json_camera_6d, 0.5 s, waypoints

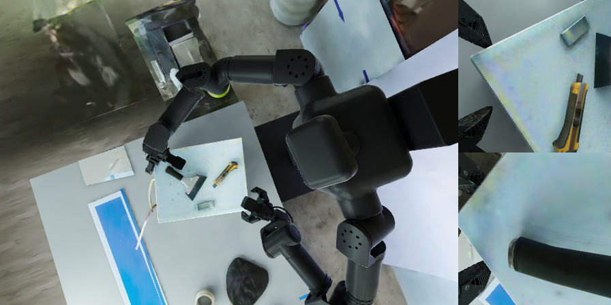R -342 40 1194, -24 22 94, -42 86 -31, 94. L 75 223 1166, -43 -9 90, 43 -89 12, 95. Camera 1345, 0 -9 -100
{"right": {"position": [-0.342, 0.040, 1.194], "rotation": [0.876, 0.469, 0.115, -0.417, 0.855, -0.307], "gripper": 0.094}, "left": {"position": [0.075, 0.223, 1.166], "rotation": [-0.791, -0.437, -0.428, 0.430, -0.895, 0.118], "gripper": 0.095}}

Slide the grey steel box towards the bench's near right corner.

{"right": {"position": [-0.330, 0.060, 1.188], "rotation": [0.916, 0.387, 0.108, -0.337, 0.886, -0.317], "gripper": 0.094}, "left": {"position": [0.097, 0.185, 1.165], "rotation": [-0.862, -0.382, -0.334, 0.377, -0.923, 0.083], "gripper": 0.094}}
